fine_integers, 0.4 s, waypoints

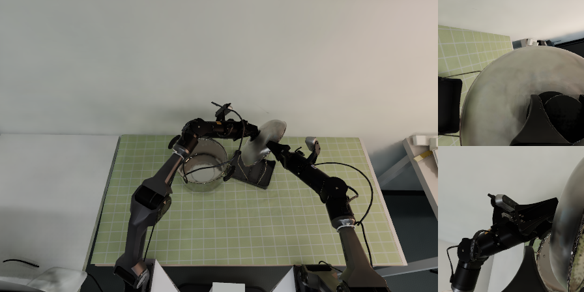R 344 -156 367, 75 63 -22, 13 -46 -88, 51. L 450 -95 313, 26 -88 -39, -21 -45 87, 36. Camera -84 15 1064, 53 1 -85, 2 -100 0
34448,-15622,36709,-18516,3972,-9269,5080,45028,-9477,31274,19968,-497,4036,3576

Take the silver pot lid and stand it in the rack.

38608,-12463,34798,-18565,4228,-9326,4971,45028,-9476,31273,19969,-497,4036,0
